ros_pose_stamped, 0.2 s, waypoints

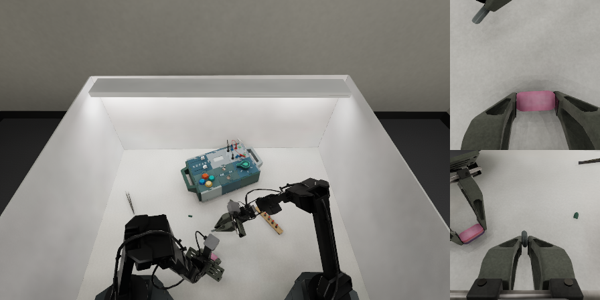R 264 34 59, -23 83 -50, 97 25 -1, 5. L 159 57 27, 48 -30 -83, -53 -85 0, 36. Camera -127 18 975, 67 -1 -74, -1 -100 1
right_pose: {position: {x: 0.2638, y: 0.0344, z: 0.0586}, orientation: {x: -0.532, y: -0.684, z: -0.300, w: 0.398}}
right_gripper: {position: 0.0051}
left_pose: {position: {x: 0.1592, y: 0.0574, z: 0.0271}, orientation: {x: 0.919, y: -0.263, z: 0.283, w: 0.082}}
left_gripper: {position: 0.0358}

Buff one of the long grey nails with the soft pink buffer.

right_pose: {position: {x: 0.2638, y: 0.0343, z: 0.0584}, orientation: {x: -0.532, y: -0.684, z: -0.300, w: 0.398}}
right_gripper: {position: 0.0000}
left_pose: {position: {x: 0.1605, y: 0.0531, z: 0.0162}, orientation: {x: 0.920, y: -0.253, z: 0.289, w: 0.082}}
left_gripper: {position: 0.0000}
